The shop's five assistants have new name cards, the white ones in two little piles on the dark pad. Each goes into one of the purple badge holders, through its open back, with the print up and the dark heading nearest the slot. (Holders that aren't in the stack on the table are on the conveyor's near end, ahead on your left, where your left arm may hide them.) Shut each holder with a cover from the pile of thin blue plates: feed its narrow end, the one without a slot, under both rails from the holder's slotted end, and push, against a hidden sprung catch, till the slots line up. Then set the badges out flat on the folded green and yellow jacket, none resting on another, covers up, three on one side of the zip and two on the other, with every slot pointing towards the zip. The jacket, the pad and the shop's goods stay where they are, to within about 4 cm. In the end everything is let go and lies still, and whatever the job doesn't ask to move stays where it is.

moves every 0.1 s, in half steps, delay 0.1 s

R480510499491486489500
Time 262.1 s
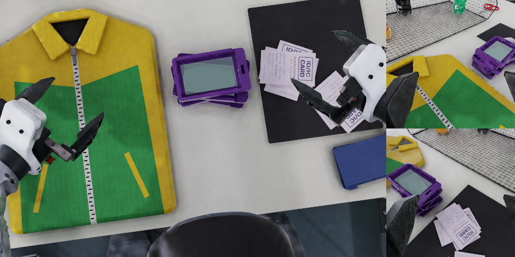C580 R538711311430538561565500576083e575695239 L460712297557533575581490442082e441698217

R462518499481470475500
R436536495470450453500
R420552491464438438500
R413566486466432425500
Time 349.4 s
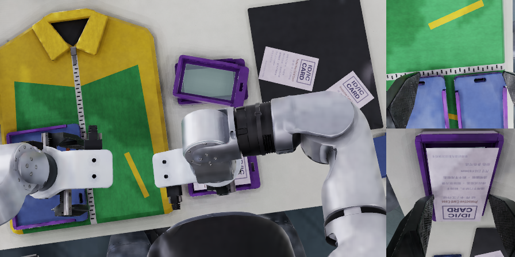C580 R510742274511599502487499599053e537679281 L462730270535594502506500400079e426660237

hold
hold
R498500500500500500516
R500500500500500500516
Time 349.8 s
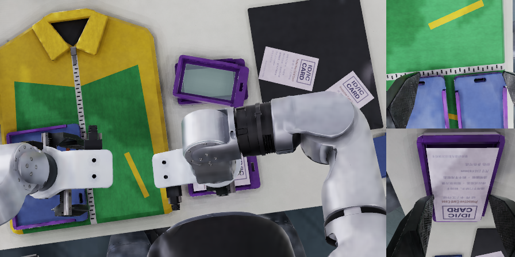C580 R510742274511599502487500599055e537679281 L462730270535594502506500400079e426660237

R500500500500500500511
hold
hold
hold
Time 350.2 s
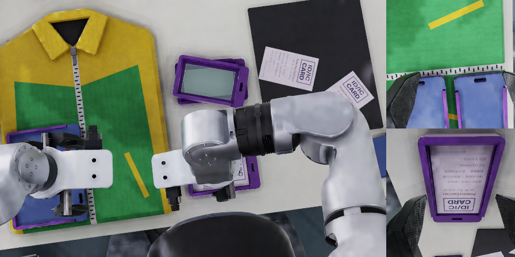C580 R510742274510599502487500599068e537679281 L462730270535594502506500400079e426660237

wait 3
R500490500
R500482500
R528484502499498506500
R554490505498496514500e578468509
R587494510498492526500e632450494 L526502502
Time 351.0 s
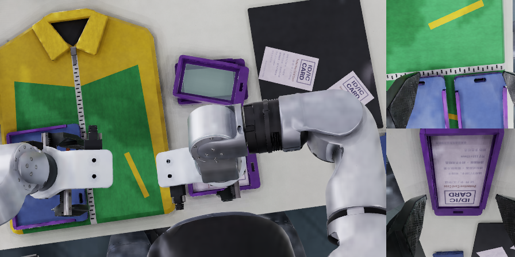C580 R513740275509600501489500599068e542676281 L462730270535594502506500400079e426661238

R603498502495486534500 L552506503500498500500
R613498500495482538500 L592510505500494500500
R608498493492478539500 L612512506498492502500
R610500493492476539500 L621514503497490504500
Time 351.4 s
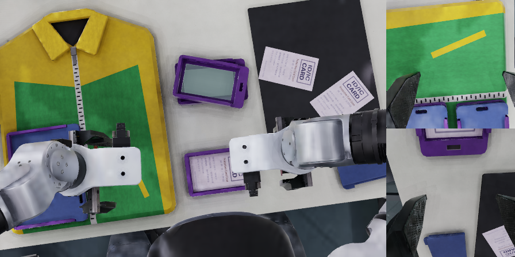C580 R535739278492600500490499599068e569665274 L474732272536593503506500400079e429666244

R612502491490474539500 L615516504499488506500
R614504496491476535500 L596518505499488506500
R613502498491480533500 L580520507499488506500
R595498499492486525500 L541522508499492506500e550544519
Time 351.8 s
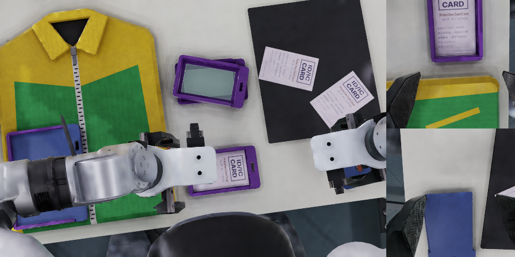C580 R555739279469595494480500598068e582658259 L497735272536593503510500401079e441678259

R576496503496492518500 L513524506499494504500
R540496500499496510500 L493516507
R524498499 L501506504
R515500496 L504500499
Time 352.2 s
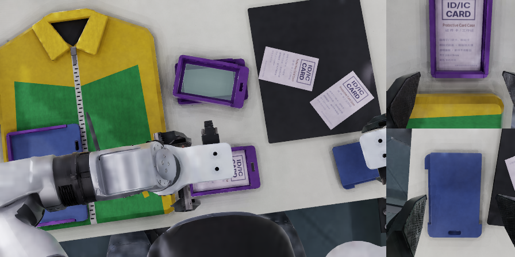C580 R565739279459591490474499597068e582661258 L500738273533594504514499401079e446684261

R513502494
R511502491
R511504491
R509502493
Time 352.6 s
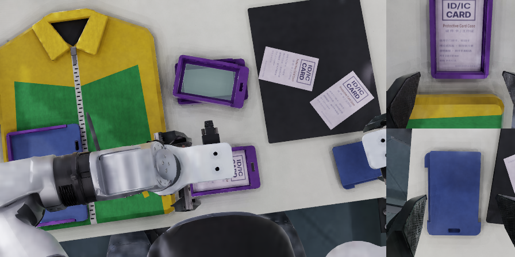C580 R566738279459591490474499597068e582661258 L500738273533594504514499401079e446684261

R509502495
R505500497
hold
hold
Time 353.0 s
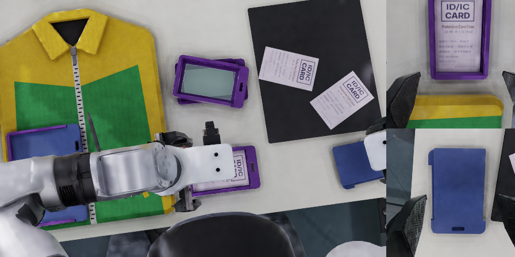C580 R567739279459591489475500597068e582661258 L500738273534594504514500401079e446684261

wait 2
R500508500
R500516502
R498520502
R496514501500500500500
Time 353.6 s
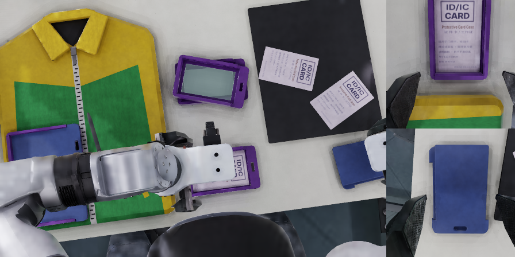C580 R567740278460591489475501597068e582662259 L500738273534594504514500401079e446684261

R498512502
R498516502
R498512502
R498510502
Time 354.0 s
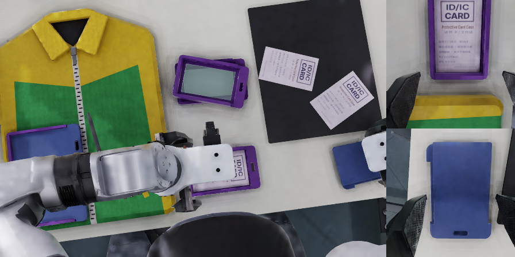C580 R567743278460591489475501597068e581664260 L500738273534594504514500401079e446684261

R498510500
R498508500
R496504501
R496502501
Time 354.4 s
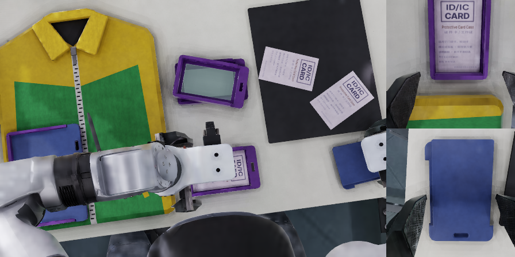C580 R567744278460591489475501597068e581665260 L500738273534594504514500401079e446684261

R496502501
R496502501
R496502501
hold
hold
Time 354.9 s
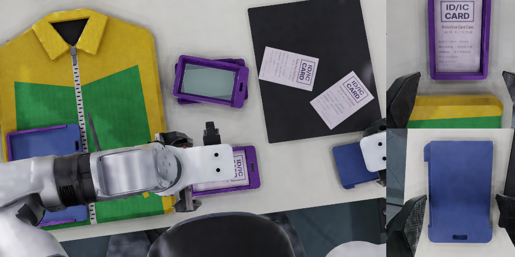C580 R567744279460591489475501597068e581665260 L500738273534594504514500401079e447684261

hold
R500500500498500500480
R500500500498500500480
R500500500500500500489
